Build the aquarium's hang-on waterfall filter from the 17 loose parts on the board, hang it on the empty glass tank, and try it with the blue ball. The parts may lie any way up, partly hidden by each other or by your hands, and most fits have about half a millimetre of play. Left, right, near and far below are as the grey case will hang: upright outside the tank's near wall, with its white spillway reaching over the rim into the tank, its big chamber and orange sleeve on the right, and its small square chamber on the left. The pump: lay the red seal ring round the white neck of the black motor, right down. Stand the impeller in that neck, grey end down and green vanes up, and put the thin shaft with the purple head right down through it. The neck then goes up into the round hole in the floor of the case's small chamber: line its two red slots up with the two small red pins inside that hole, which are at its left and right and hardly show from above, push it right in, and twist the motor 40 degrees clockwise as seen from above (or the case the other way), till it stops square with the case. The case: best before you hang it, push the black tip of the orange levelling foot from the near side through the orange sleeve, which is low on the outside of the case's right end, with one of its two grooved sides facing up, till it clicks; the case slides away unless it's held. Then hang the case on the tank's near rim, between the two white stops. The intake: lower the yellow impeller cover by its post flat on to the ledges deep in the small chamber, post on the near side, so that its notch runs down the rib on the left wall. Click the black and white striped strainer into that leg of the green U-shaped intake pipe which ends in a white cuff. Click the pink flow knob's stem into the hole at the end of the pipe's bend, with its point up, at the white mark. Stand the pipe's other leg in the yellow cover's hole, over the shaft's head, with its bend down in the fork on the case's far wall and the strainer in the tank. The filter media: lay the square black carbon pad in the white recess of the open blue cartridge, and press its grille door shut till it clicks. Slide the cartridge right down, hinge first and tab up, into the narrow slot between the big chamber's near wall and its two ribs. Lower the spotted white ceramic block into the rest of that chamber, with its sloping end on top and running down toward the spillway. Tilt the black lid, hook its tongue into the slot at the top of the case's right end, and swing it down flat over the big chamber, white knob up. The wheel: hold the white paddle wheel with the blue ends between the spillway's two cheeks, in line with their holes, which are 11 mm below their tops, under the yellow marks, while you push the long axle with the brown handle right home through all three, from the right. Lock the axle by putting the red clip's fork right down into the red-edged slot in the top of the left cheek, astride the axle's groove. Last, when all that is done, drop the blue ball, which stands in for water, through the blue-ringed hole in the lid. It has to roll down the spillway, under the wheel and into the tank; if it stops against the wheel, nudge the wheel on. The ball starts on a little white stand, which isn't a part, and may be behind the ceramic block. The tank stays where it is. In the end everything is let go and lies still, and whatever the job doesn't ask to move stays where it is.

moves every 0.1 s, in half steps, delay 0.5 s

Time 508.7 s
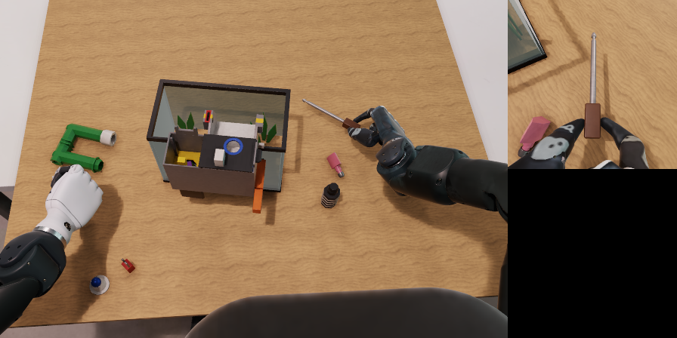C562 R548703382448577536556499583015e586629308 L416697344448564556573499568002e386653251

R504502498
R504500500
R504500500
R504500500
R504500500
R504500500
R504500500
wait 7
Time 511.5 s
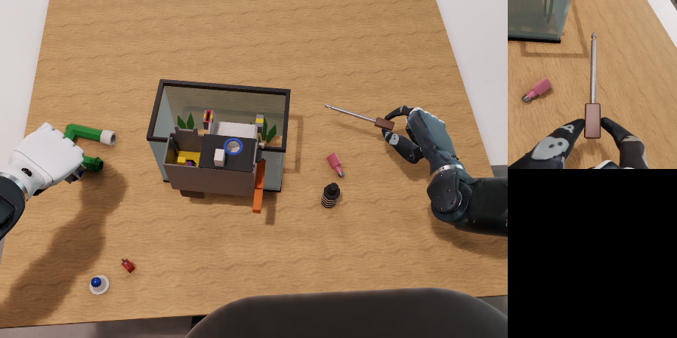C562 R561686372447568552530458586015e605622300 L420674345474591531558489581002e385639257

R460464462516490495490e523514479 L525450516492488471500
R460468469514490497490e525520478 L517464513493490480500
R468480470 L519470511493492482500
R462494466 L521472509493492480500
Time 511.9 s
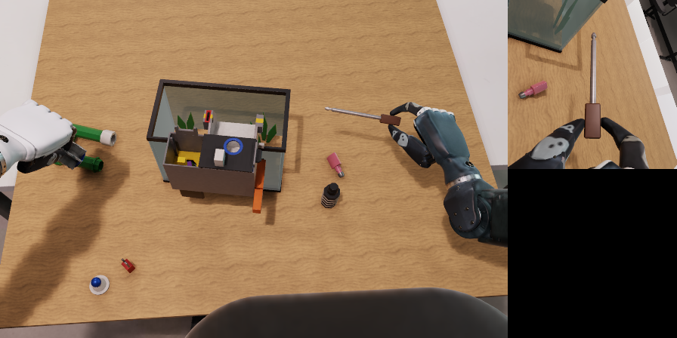C562 R560676368444558558513437576015e611622295 L423663346493598520547486587002e386635262

R436474462498498502490 L523470509493492478500
R447474477e502520498 L514480507495494486500e502480506
R445478483e494528504 L517482509493492484500e502478508
R443496481 L519478509489490479500
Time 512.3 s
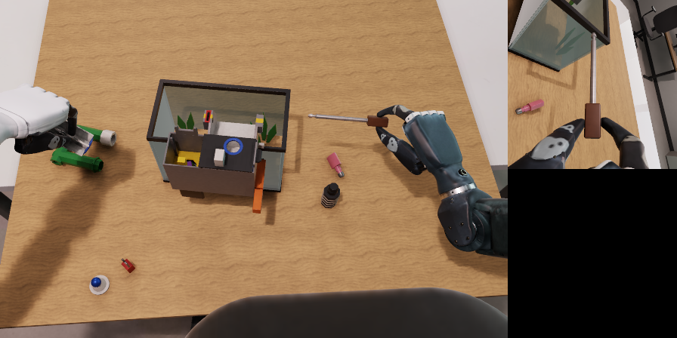C562 R552669361441553561505427568015e614624293 L428656348509599512538485591002e388633267

R439500478 L519478509493490482500
R455492485502496504490 L529478510491490477500
R478492495 L537476510486488469500
R492496498 L543474513486486467500e513492519
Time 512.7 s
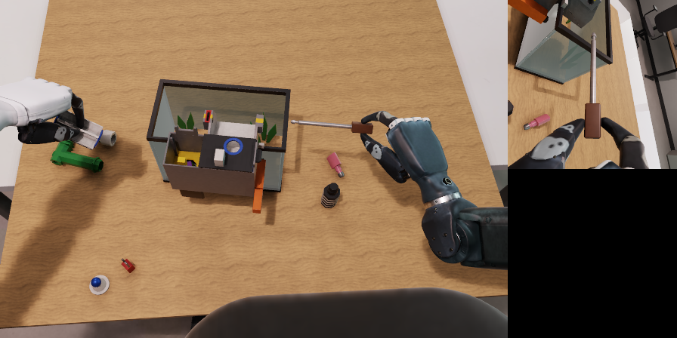C562 R544664357442553561505427568015e613625294 L433652348522597507533486594002e390631269

R496496498 L547478513486488467500e511490517
R496496500 L553480515486488469500
R496496500 L561482518486486469500
R496494500 L573488514493492480500
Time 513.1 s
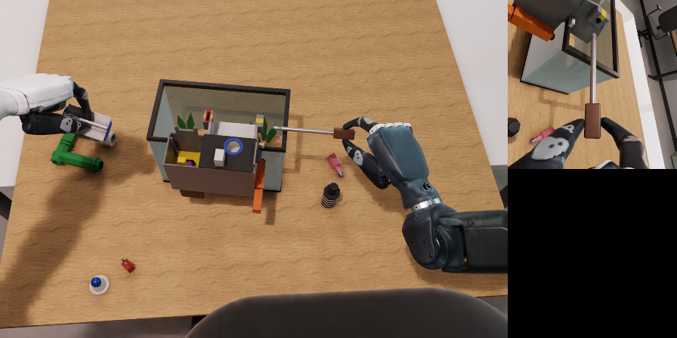C562 R536665354441554560505429570015e611628296 L437648350537593502523489597002e392630272

R496496500 L551488517500492500500
L557476519504496502500
L541480513
L549492511
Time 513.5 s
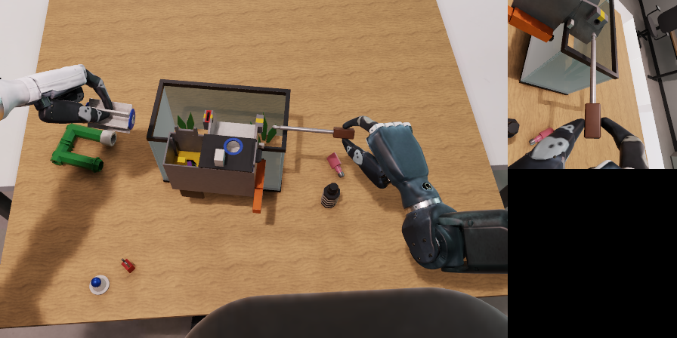C562 R536665354441554560505428570015e611628296 L449644351559580495513497599002e394627275

L561500514e536452526
L573506512
L552498507
L552504509
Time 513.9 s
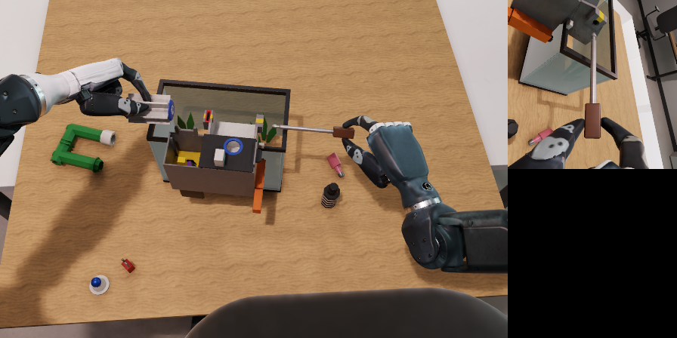C562 R536664354441554560505428569015e610628296 L461643354565576495510499600002e397612278

L553512513e540476527
L558518510
L552510507
L540512506
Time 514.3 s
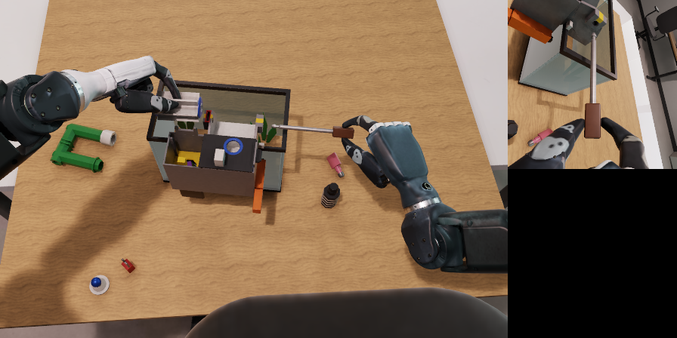C562 R536664354441554560505428569015e610628296 L472644356564576495510499600002e403605283

L528518506e527484514
L520520505e525480512
L514512505
L514506507
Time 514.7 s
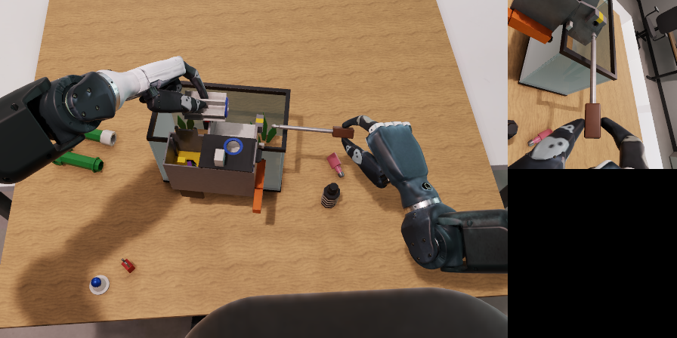C562 R536664354441553560505428569015e610628296 L482647357564576495509498600002e410602287

L514506507
L512508505e522480507
L510512505e524474505
L506506506
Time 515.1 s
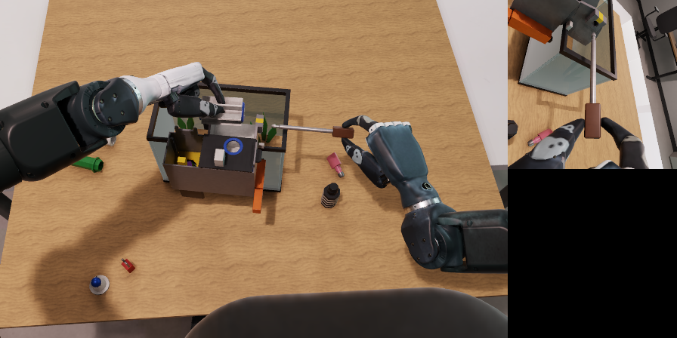C562 R536664354441553560505428569015e610628296 L487651358564577495510499600002e414600290

L506500504
L502498504
L500498504
L500498504
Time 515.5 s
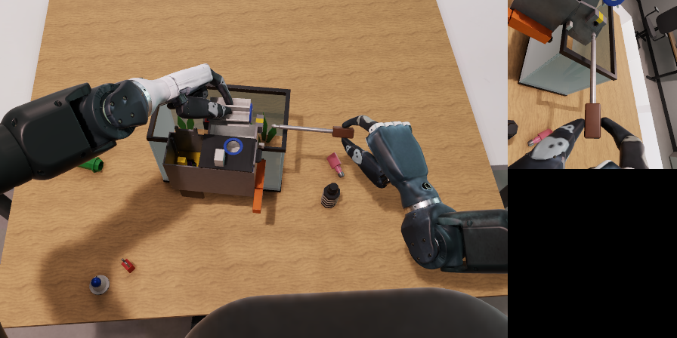C562 R536664354441553560505428569015e610628296 L490652358565576495510499600002e417599291

L500498504
L500498504
hold
hold
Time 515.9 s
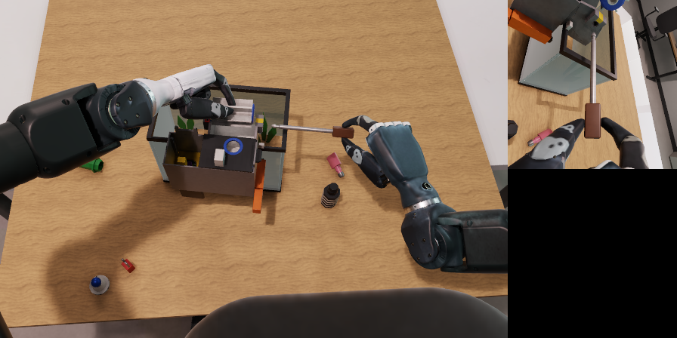C562 R536664354441553560505428569015e610628296 L491653358564577495510498599002e419597292

R500500500500500500490
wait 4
L500506500498502500500
L502512500498506498500
L502512498
L498520498e514488503
L498522498e516484503
L498516500
L500504500
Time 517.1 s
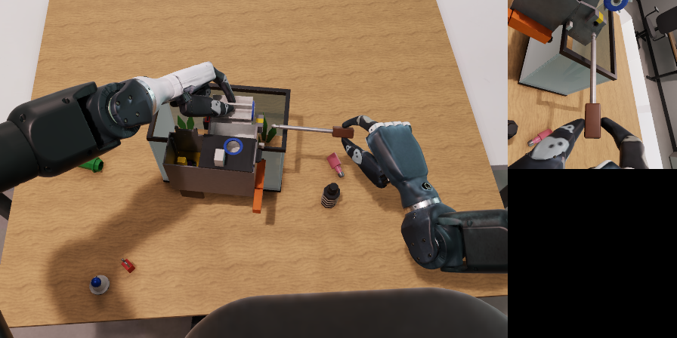C562 R536664354441553560505428569015e610628296 L491652359565576496510497599002e419597292

hold
hold
hold
hold
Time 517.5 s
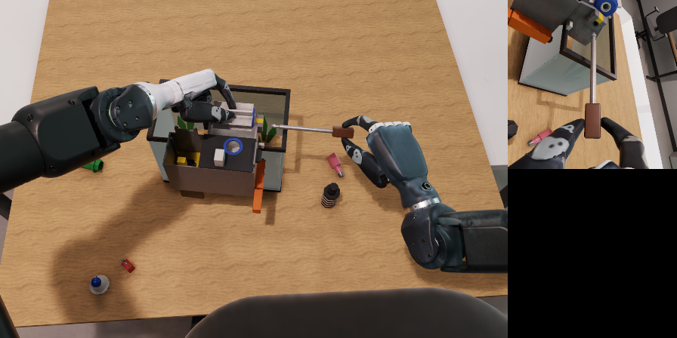C562 R536664354441553560505428569015e610628296 L491656359565576493512499599002e421596293

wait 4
L500502500
L500504500500502502500
L500510500
L500512502
L498512500e512490503
L498514500e512488503
L498516500
L500514500
L498512500
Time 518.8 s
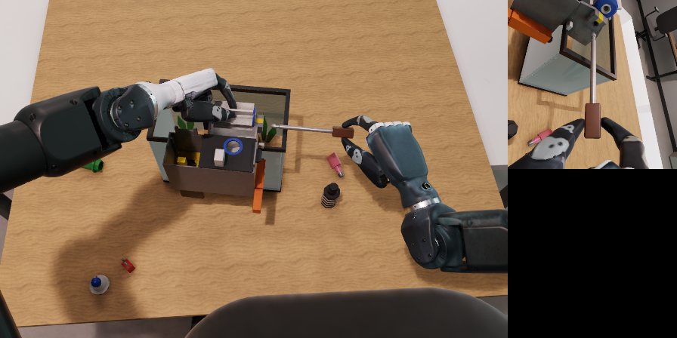C562 R536664354441553560505428569015e610628296 L491656359565576494512498599002e422596293

L498516500
L498518500
L500516500
L500510498
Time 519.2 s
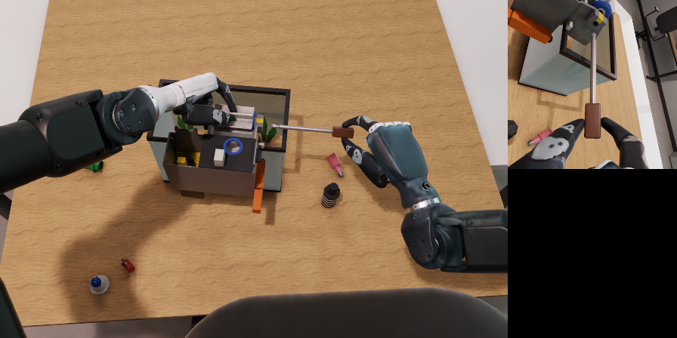C562 R536664354441553560505428569015e610628296 L491658359564577493513498599002e423596294

L498506500e506494500
L498504500e506494500
hold
hold
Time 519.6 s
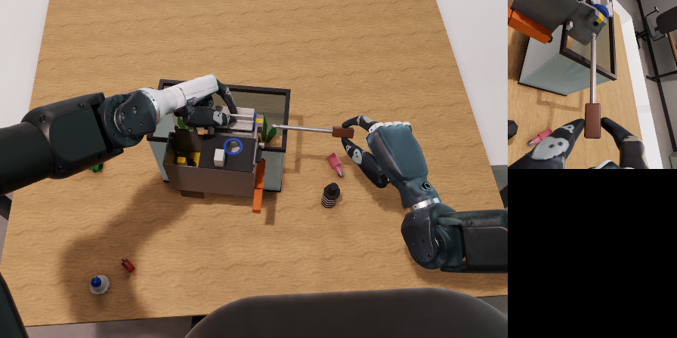C562 R536664354441553560505428569015e610628296 L491660359564576493513498599002e424596294

hold
hold
R494500500
R488498499
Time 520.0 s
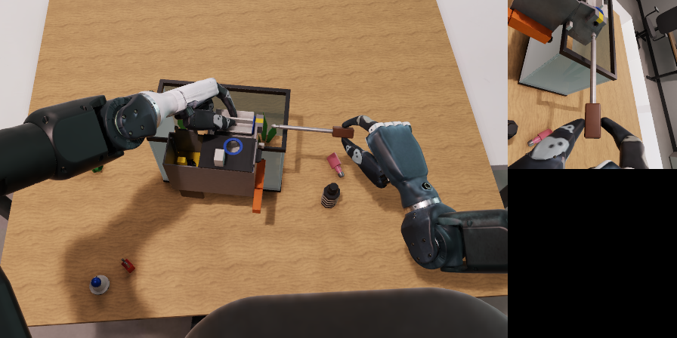C562 R536664354441553560505428569015e610628296 L491662359564576492513499599002e424596294

R488498499
R488498499
R488498499 L500500502
R490498499
R494498500
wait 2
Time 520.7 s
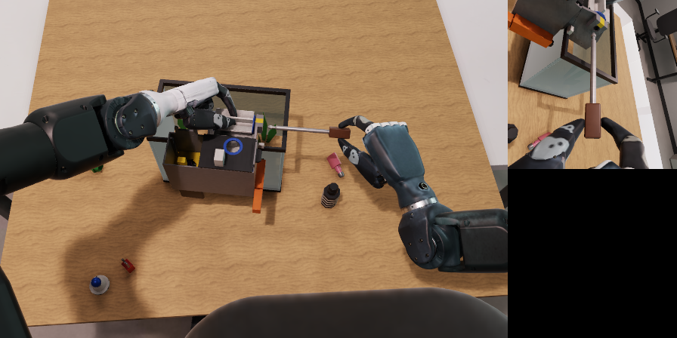C562 R534664354440553559505428569015e610628297 L491661359564577493513498599002e424596294

hold
R500500500500500500490
hold
hold
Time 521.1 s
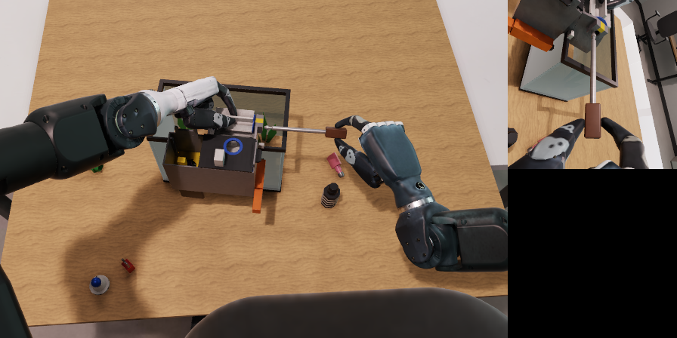C562 R533664354439553559504428570015e609628297 L491661359564577493513498599002e424596294

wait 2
R502498500484500501490
R504498498470500504490
R506484500468500504490
R508482504468502504490
R506480508470502504490
R506480508472502504490e494432500
R506482508470502504490e488426501
R501472514472500502490
